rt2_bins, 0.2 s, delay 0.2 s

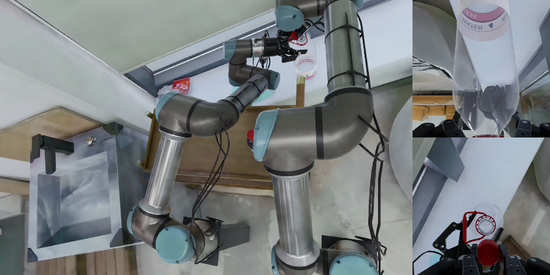R 795 -78 372, 0 0 -100, -71 -71 0, 31. L 809 -97 261, 20 -91 -37, 98 21 1, 63. Camera 139 -187 1347, 23 39 -89, 11 -92 -37

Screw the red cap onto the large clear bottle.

0 131 126 123 128 128 128 255 128 128 128 128 128 128 187
